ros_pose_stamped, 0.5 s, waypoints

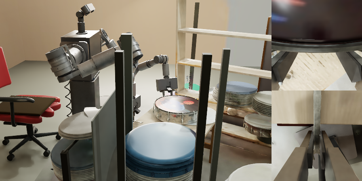R 315 -16 4, 1 0 -100, -39 -92 0, 6. L 547 259 53, 11 -24 -96, -92 -40 -1, 49. Camera 525 -1774 861, -10 93 -34, 99 11 0
right_pose: {position: {x: 0.3146, y: -0.0160, z: 0.0044}, orientation: {x: 0.980, y: -0.197, z: 0.004, w: 0.000}}
right_gripper: {position: 0.0064}
left_pose: {position: {x: 0.5469, y: 0.2591, z: 0.0529}, orientation: {x: 0.830, y: -0.542, z: 0.113, w: 0.070}}
left_gripper: {position: 0.0494}

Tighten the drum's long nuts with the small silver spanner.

right_pose: {position: {x: 0.3134, y: -0.0153, z: 0.0179}, orientation: {x: 0.980, y: -0.198, z: 0.001, w: 0.000}}
right_gripper: {position: 0.0044}
left_pose: {position: {x: 0.5308, y: 0.2606, z: 0.0636}, orientation: {x: 0.822, y: -0.558, z: 0.104, w: 0.045}}
left_gripper: {position: 0.0800}
